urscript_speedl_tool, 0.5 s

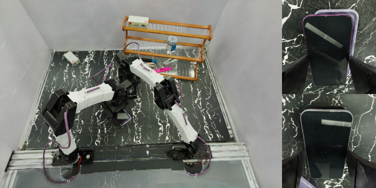R -55 852 586, -3 95 31, 99 -2 13, 72. L -127 849 404, -24 94 24, 78 4 63, 72. Camera 898, 1 86 52, 100 -1 0

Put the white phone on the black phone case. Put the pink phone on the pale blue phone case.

speedl(in_tool([-0.002, 0.000, 0.008, 0.00, 0.00, 0.00]), a=5) # right
rq_move(168) # right
speedl(in_tool([-0.006, 0.000, 0.019, 0.00, 0.00, 0.00]), a=5) # left
rq_move(168) # left
